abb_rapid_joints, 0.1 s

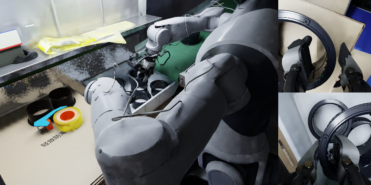R joints 7 -55 -6 -98 -6 -5 65, 434 -48 186, 13 30 -94, 94 -34 3, 18. L joints 28 3 -19 -128 22 -38 -49, 275 286 176, 9 -33 -94, -97 -26 0, 39. Camera -95 656 746, 50 -63 -59, -78 -62 0
T_ROB_R: MoveAbsJ [6.9,-55.4,-6.4,-97.7,-5.5,-5.4,65.3], vmax, fine, tool0;
T_ROB_R: g_MoveTo 18.1;
T_ROB_L: MoveAbsJ [28.1,3.3,-19.1,-128.2,22.2,-37.8,-48.5], vmax, fine, tool0;
T_ROB_L: g_MoveTo 38.8;

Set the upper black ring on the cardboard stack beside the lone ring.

T_ROB_R: MoveAbsJ [7.6,-57.1,-6.2,-98.4,-4.9,-6.5,66.0], vmax, fine, tool0;
T_ROB_R: g_MoveTo 0.0;
T_ROB_L: MoveAbsJ [26.0,4.7,-21.7,-129.4,16.6,-39.2,-52.5], vmax, fine, tool0;
T_ROB_L: g_MoveTo 39.6;
